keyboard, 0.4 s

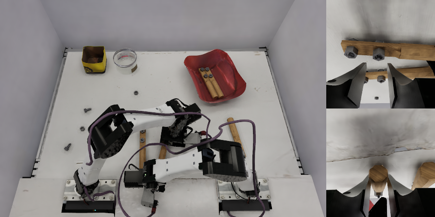R -12 958 258, 6 96 28, -98 0 21, 27. L 7 928 367, -2 100 0, -15 0 -99, 38. Camera 978, 0 87 49, 100 0 0

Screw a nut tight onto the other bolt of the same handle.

R> s1 x27 L> a2 f2 q43 j1
